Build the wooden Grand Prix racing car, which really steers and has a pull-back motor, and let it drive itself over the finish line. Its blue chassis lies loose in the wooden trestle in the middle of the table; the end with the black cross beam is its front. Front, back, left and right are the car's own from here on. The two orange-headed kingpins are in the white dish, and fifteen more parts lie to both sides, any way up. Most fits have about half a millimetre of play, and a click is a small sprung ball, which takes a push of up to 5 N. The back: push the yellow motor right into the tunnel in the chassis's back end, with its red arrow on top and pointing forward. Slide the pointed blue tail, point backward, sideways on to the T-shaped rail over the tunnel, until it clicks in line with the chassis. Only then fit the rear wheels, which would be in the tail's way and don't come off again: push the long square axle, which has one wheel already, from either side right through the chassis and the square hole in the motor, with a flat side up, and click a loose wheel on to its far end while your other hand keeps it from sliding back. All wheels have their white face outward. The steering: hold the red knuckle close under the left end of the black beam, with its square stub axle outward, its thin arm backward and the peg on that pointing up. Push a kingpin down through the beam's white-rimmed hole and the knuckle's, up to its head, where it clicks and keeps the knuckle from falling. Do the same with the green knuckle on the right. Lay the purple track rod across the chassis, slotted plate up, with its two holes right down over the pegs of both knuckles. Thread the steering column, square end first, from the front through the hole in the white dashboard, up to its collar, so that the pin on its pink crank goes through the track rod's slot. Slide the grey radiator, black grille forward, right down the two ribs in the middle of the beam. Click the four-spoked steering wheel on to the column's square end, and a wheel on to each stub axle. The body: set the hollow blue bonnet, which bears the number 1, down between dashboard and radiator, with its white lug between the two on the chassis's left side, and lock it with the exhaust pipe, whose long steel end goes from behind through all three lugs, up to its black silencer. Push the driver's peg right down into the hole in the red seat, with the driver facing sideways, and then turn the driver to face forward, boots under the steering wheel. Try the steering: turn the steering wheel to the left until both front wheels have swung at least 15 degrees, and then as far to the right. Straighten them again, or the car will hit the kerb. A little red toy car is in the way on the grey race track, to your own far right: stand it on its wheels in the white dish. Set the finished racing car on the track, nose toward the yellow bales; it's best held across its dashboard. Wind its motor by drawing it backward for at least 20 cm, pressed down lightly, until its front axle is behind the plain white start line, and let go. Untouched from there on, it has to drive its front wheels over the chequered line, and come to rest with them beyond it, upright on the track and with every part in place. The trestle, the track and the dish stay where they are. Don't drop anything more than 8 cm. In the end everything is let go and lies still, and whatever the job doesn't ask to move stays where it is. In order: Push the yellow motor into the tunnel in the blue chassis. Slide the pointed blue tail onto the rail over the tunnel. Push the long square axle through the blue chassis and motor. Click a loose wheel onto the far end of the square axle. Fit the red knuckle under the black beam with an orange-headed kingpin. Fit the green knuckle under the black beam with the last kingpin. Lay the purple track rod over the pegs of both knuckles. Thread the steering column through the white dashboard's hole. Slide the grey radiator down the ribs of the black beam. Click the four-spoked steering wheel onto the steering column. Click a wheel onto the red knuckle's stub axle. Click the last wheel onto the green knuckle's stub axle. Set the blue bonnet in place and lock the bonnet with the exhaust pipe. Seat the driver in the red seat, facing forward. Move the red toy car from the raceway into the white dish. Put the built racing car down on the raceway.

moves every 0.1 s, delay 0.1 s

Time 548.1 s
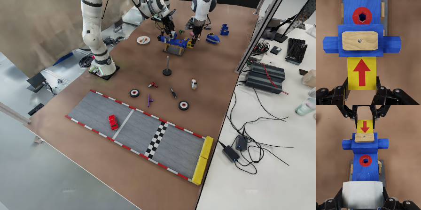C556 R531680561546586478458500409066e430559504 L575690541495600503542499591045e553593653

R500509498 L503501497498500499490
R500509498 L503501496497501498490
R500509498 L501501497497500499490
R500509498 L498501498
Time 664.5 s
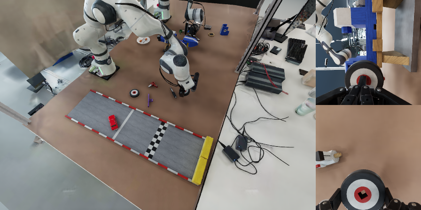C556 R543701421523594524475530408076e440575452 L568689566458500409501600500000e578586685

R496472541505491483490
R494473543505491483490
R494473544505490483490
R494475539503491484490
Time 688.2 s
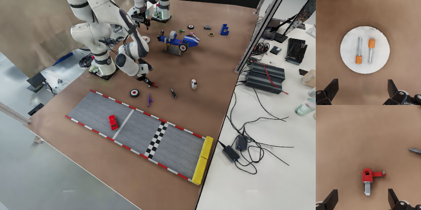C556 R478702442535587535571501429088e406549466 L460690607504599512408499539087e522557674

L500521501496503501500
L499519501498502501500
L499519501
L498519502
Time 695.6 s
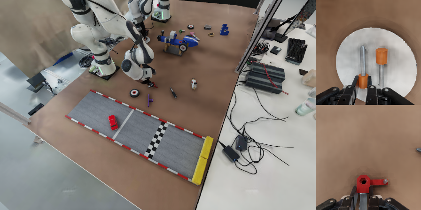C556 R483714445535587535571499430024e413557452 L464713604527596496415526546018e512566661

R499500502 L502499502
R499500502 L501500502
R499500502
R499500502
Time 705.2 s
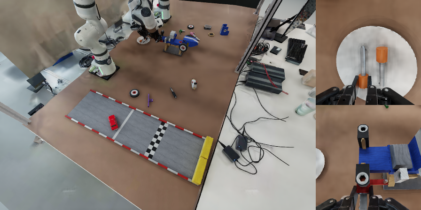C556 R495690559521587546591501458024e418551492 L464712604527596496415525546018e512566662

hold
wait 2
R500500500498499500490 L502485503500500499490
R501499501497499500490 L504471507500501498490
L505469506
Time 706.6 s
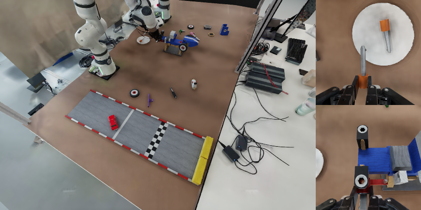C556 R496689560521588544591499458024e418551493 L471691613548588495433540563018e508555677

R497501499 L529454510503520479490
R497501499 L530454505503520479490
R497501499 L531454502502521479490
R498501500 L532455497502521478490
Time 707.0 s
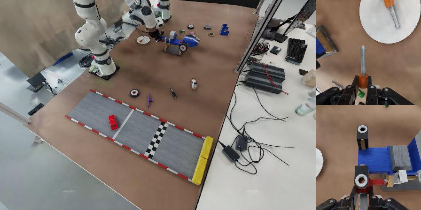C556 R495689559521588543591499458024e417551493 L476679616562578491453546575018e505552684

L533455493502522478490
L533455489502522478490
L532456486502522478490
L531456482502522477490
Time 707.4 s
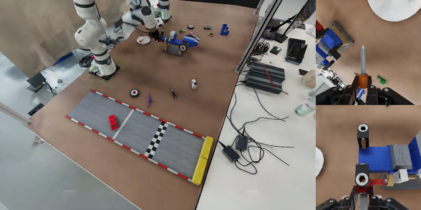C556 R495690559521588543591499458024e417551493 L484668614573566481477550584018e503549691

L531457480502522477490
L529459478502522477490
L528461476503522477490
L527463473503521477490
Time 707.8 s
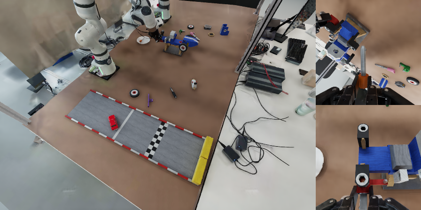C556 R495690559521588543591499458024e417551493 L491658608580551469503549587018e502548696

L527465470503521477490
L526469466504521477490
L526473463504520476490
L523478460504520476490
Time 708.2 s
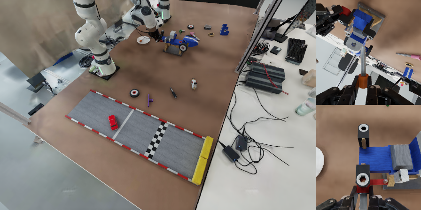C556 R495690560520588543591499458024e417551493 L496649598582536455528543586018e502547697

L520484459505520477490
L515493457506520477490
L511501456506520477490
L506510456506519477490
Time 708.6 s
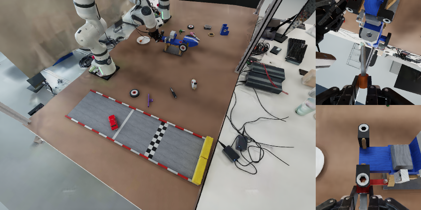C556 R495690560520588543591499458024e417551493 L501644586578520441552532579018e504548693

L502517457507519478490
L498524458507519478490
L494527459507519478490
L491530463506516480490
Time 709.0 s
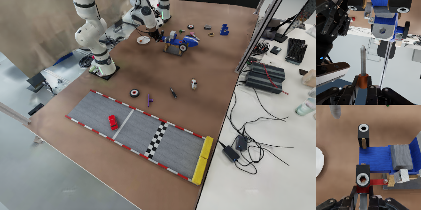C556 R495690560520588543591499458024e417551493 L502647574569508429570516570018e507552683

L489530469505513484490
L487527473504511487490
L486522476504509489490
L488516481503507491490
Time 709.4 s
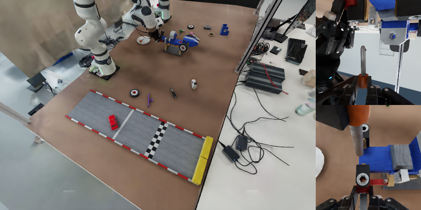C556 R495690560520588543591499458024e417551493 L500655567563502422578505563018e510558672

L490514485503506493490
L492513489502505495490
L493513491502504495490
L494512493501504496490
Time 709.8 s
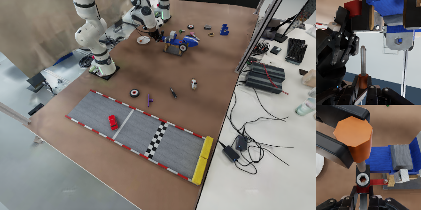C556 R495690560520588543591499458024e417551493 L499658564561502421579502561018e510561668

L494513493501503496490
L494513493501504496490
L494511493501503496490
L494508494501503497490
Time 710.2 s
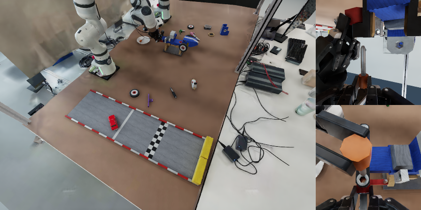C556 R495690560520588543591499458024e417551493 L499661564561502421579501561018e510563665

L495505495501503497490
L495503495501504497490
L495502495501504497490
L495503496501504497490
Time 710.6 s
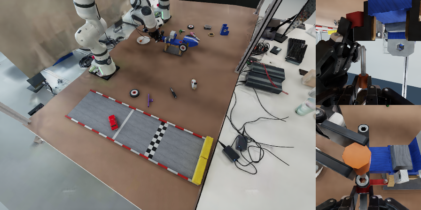C556 R495689560521588543591499458024e417551493 L499661563560501420580501560018e510564664

L496503497501503497490
L497503498501502498490
L498502499
hold
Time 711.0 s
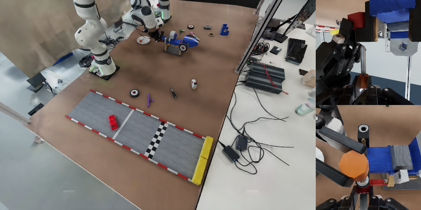C556 R495689560520588543591499458024e417551493 L498662562559500419581499559018e509564664

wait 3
L501501501
L501503502502500502490
L501504502
L501506502
L502504502
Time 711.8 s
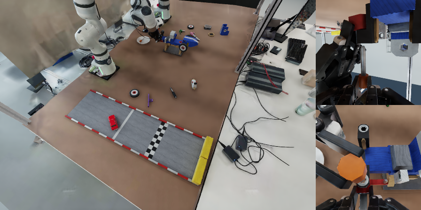C556 R495690560520588543591499458024e417551493 L497663562558501419581498558018e509564664

L502504502
L502504502
L502504502
L502504502
L502504502
L502503502
L503502502
L503501502
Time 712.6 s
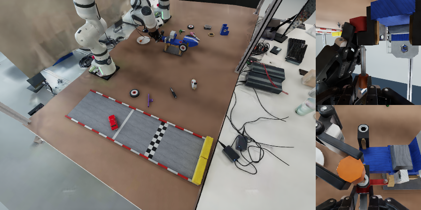C556 R495690560520588543591500458024e417551493 L497663562558502418582498558018e509564664

L502501502
L501500502
L500500502
L500500502
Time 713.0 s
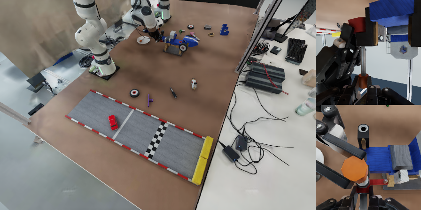C556 R495690560520588543591500458024e417551493 L498664562558502419581498558018e510564664

L500499502
L500499502
L499499502
hold
hold
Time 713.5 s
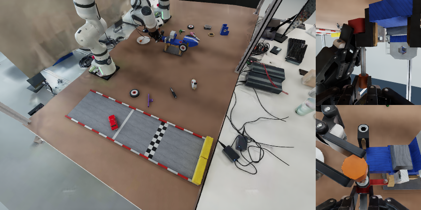C556 R495690560520588543591500458024e417551493 L498664563558503419581499558018e510564664

hold
L501498500
L501498500
L501498500
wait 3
L500500501498500499490
L500502501498500498490
L500505501
L500507500
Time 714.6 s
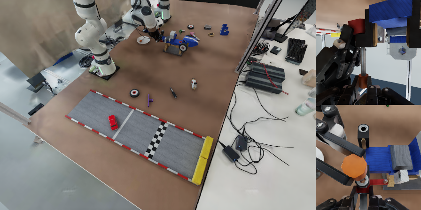C556 R495690560520588543591499458024e417551493 L498664563559503419581499559018e510564664

L500509500
L499512500
L499515500
L499516499
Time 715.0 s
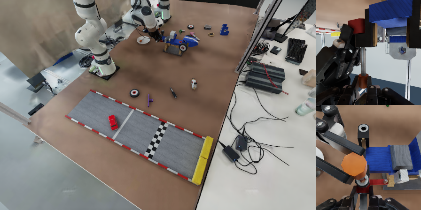C556 R495690560520588543591499458024e417551493 L498664563559502419581500559018e510564663

L499519499
L500522499
L500524499
L500527498
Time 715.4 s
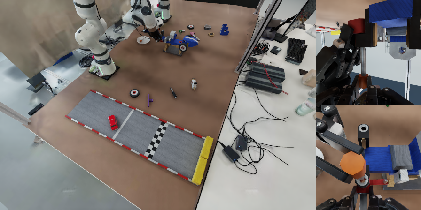C556 R495690560520588543591499458024e417551493 L498664563559500419581500559018e509565663

L500530498
L500531498
L501532499
L501533500
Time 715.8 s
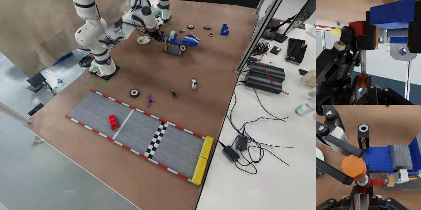C556 R495690560520588543591499458024e417551493 L498665563558499419581500558018e509567661

L500532500
R501498500 L500529499502500500490
R502496501 L500525498
R503495501 L500523497
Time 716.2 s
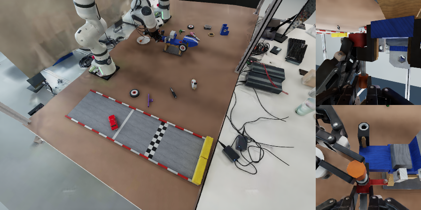C556 R495690560520588544591500458024e417551493 L498670564558501419581500558018e509568659

R505493501500501499490 L500526498
R506492501 L500528498
R506492501 L500529498
R506493499 L500530498
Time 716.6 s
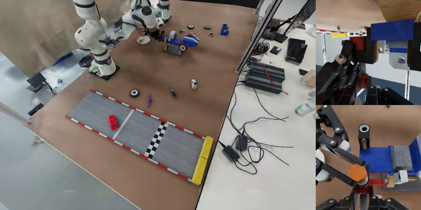C556 R495689561520587544591500459024e417551493 L498671564558501419581500558018e509570658

R506493499 L500530498
R505493498 L500526498
R505493498 L500524498501500498490
R505494498 L500523499502500499490
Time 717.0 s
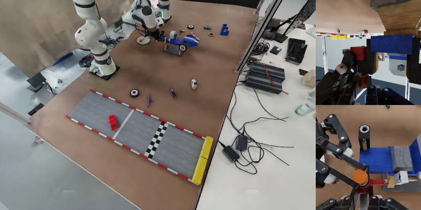C556 R495689561520587544591500459024e417551493 L498675564558503419581500558018e509571656

R505494498 L500522499
R505494498 L500521499
R505494498 L500520499
R505494498 L500520499
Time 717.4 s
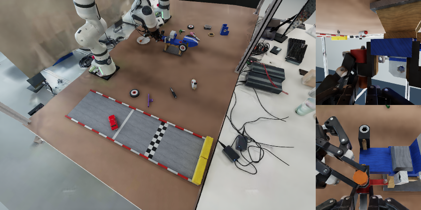C556 R495689561520588544591501458024e417551493 L498676564559503419581500559018e509572656

R504494498 L499521499
R504495498 L499521499
R504495498 L499521499
R504496498 L499522499
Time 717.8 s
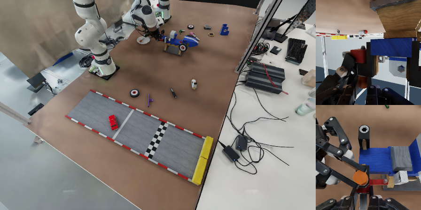C556 R495688561520588544591500458024e417550493 L498675564559502419581500559018e509572656

R504497498 L499522499
R504497498 L499522499
R504498498 L499522499
R504498498 L499522499
R504498498 L499522499
R500502497 L500523500503500502490
R498506496500500500490 L500523501505501504490
R497506495 L500523501505501504490
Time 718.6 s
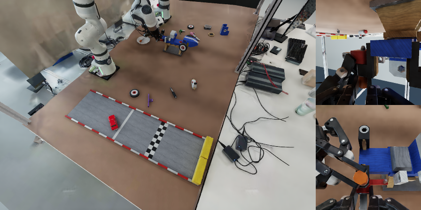C556 R495688561520588544591500458024e416550494 L498675564559502419581500559018e509572656

R497506495 L501523502507501504490
R497506496 L502522503509502503490
R499503497 L502522504508502501490
R502501498 L502521504506501498490
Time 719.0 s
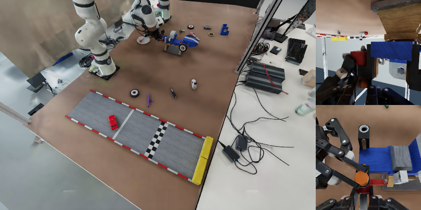C556 R495688560520588544591500458024e416550494 L498676563558505419581501558018e510571656

R502500498500500499490 L502521505505501497490
R504497499 L501521505503501497490
R506495500500500498490 L502521505500501497490
R507494500 L502521505
R507494500 L501521504499501500490
R506495500 L502521504498501503490
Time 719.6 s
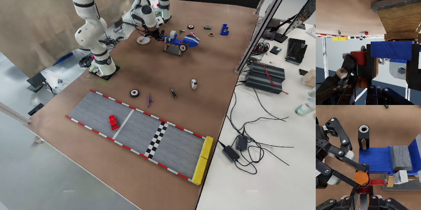C556 R495688560521588543591500458024e416550494 L498676563558504419581501558018e510571657

R506495500 L501522504501501505490
R506495500 L501522503504501506490
R506496500 L501522503506501504490
R506496500 L501522503508501502490
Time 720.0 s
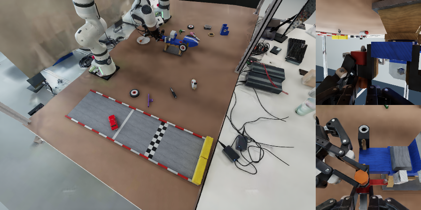C556 R495688560521588543591500458024e416550494 L498676564558504419581504558018e510571657

R506496500 L501522503507501501490
R506496500 L501522503505501500490
R506496500 L501522503505501500490
R506496500 L501522503505501500490
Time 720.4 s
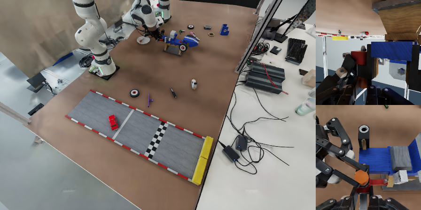C556 R495688560521588543591500458024e416550494 L498676564558505418581504558018e510570657

R506496500 L501522503505501500490
R506496500 L501522503505501500490
R506496500 L501522503505501500490
R506496500 L501522503505501500490
R506496500 L501522503505501500490
R506496500 L501522503505501500490
R506496500 L501521502507501502490
R506496500 L500520500509501504490
R506496500 L501520500510501503490
R506495500 L501520500511501501490
R507495501 L501520501509501499490
R507495501 L501520501506501497490
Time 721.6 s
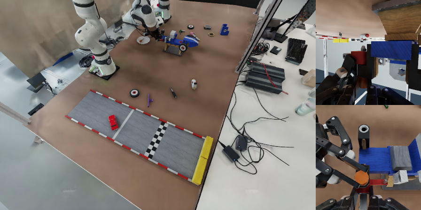C556 R495688560521588543591500458024e416550494 L498676563557508418582502557018e511569658

R507495501 L501520502503500498490
R507494501 L501520502501500498490
R507494501 L501520502500500500490
R507495501 L501520502499500502490
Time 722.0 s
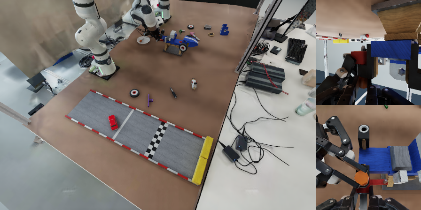C556 R495688560521588543591500458024e415550494 L498676563557508418582502557018e511569658

R507495501 L501520501501500503490
R507495501 L500521501504501503490
R507495501 L500521501504501502490
R507495501 L500520501505501500490
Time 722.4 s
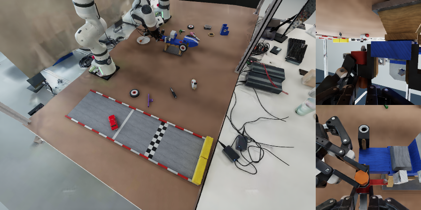C556 R495688560521588543591499458024e415550494 L498676563557508418582503557018e511569658

R507495501 L500520501505501500490
R507495501 L500520501505501500490
R507495501 L500520501505501500490
R507495501 L500520501505501500490
R507495501 L500520501505501500490
R507495501 L500520501505501500490
R507495501 L500521501505501500490
R507495501 L500520501505501500490
R505496501 L500516501504500500490
R504496501 L500512501503500500490
R503497501 L501509500
R502498500 L501506500501500500490
R501498500500500500490 L501503500
R500499500 L501500500
L501499500500500500490
L501500500500500500514
L500501500500500500514
L500501500500500500514
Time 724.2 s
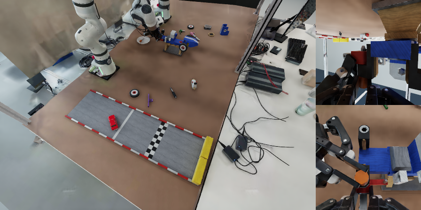C556 R496687560521588543591499458024e415550494 L498675563557507418582503557025e511569659

L500501500500500500507
R499502500
R498502500
R498502500
R498502500
R498502500
R498502500
R498502500
R498502500
R498502500
R498503500500500501514
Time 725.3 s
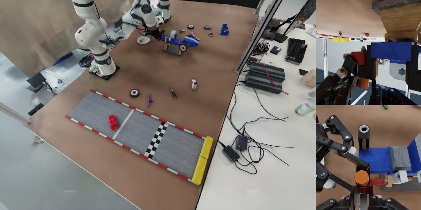C556 R496687560521588543591499458024e414550494 L499675563557507418582503557032e510569659

R499504501500500501512
R499503501500500501512
R498503501500499500506
R498503502
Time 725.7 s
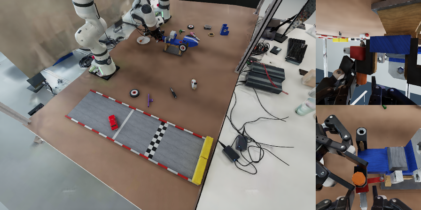C556 R496687559521588543590499457036e414550494 L499675564557507418582503558032e510569659

R497503503
R497503504
R497503504
R497503504
R497503503
R498503502
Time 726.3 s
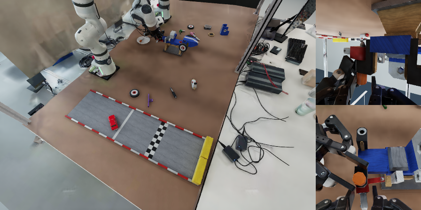C556 R496687560521588543591500458036e415550494 L499675564557507418582503558032e510569659

R499502500
hold
hold
hold
